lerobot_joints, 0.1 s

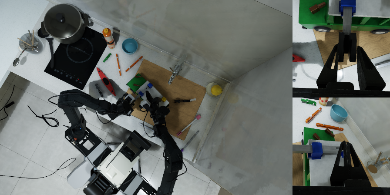R joints 54 118 -94 -27 4 -54, 420 146 203, 47 85 -25, 82 -33 46, 0. L joints -51 73 -43 -3 44 -18, 315 188 157, 64 -7 -76, -9 -100 2, 25. Camera 237 8 1458, 12 10 -99, 65 -76 1
{"right_j1.pos": 53.8, "right_j2.pos": 118.1, "right_j3.pos": -94.4, "right_j4.pos": -26.5, "right_j5.pos": 3.5, "right_j6.pos": -54.3, "right_grip.pos": 0, "left_j1.pos": -51.4, "left_j2.pos": 73.2, "left_j3.pos": -43.1, "left_j4.pos": -2.7, "left_j5.pos": 43.9, "left_j6.pos": -17.8, "left_grip.pos": 27}

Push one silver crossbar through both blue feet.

{"right_j1.pos": 52.5, "right_j2.pos": 122.0, "right_j3.pos": -103.8, "right_j4.pos": -21.5, "right_j5.pos": 4.0, "right_j6.pos": -49.1, "right_grip.pos": 0, "left_j1.pos": -51.3, "left_j2.pos": 73.2, "left_j3.pos": -43.1, "left_j4.pos": -2.8, "left_j5.pos": 43.9, "left_j6.pos": -17.8, "left_grip.pos": 0}
